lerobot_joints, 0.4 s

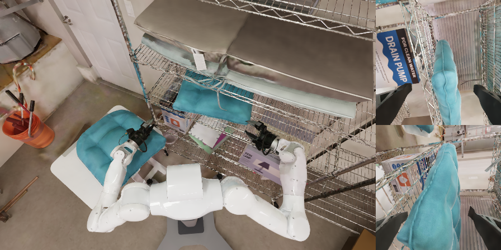R joints -143 -38 153 -112 -3 -49 35, 364 -371 288, 74 62 -27, 25 11 96, 87. L joints 106 -46 -96 -120 -129 24 7, 457 173 250, 78 -62 -2, -9 -15 98, 88. Camera -125 -20 1230, 49 -1 -87, -7 -100 -2
{"right_j1.pos": -143.2, "right_j2.pos": -37.7, "right_j3.pos": 153.1, "right_j4.pos": -111.5, "right_j5.pos": -3.0, "right_j6.pos": -49.3, "right_j7.pos": 34.8, "right_grip.pos": 100, "left_j1.pos": 106.2, "left_j2.pos": -46.2, "left_j3.pos": -96.3, "left_j4.pos": -119.6, "left_j5.pos": -128.8, "left_j6.pos": 23.9, "left_j7.pos": 7.4, "left_grip.pos": 100}

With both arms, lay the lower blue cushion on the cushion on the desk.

{"right_j1.pos": -132.3, "right_j2.pos": -27.8, "right_j3.pos": 142.4, "right_j4.pos": -92.1, "right_j5.pos": -12.4, "right_j6.pos": -52.3, "right_j7.pos": 24.5, "right_grip.pos": 100, "left_j1.pos": 74.6, "left_j2.pos": -46.1, "left_j3.pos": -78.5, "left_j4.pos": -102.3, "left_j5.pos": -143.1, "left_j6.pos": 32.7, "left_j7.pos": 25.2, "left_grip.pos": 100}
